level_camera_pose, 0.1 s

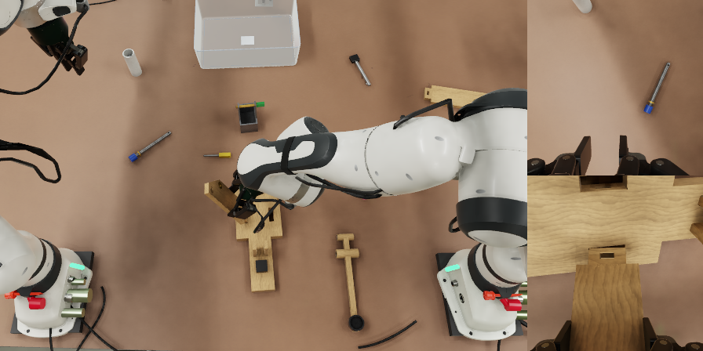R -95 1053 410, -54 83 -16, 8 -14 -99, 66. L -458 822 667, 1 100 0, 91 -1 -42, 30. Camera 1154, -1 91 42, 100 1 0
R476763353446583484508486401066 L386706417501600500591499458030

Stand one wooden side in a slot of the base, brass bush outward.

R480763354442580485509488401026
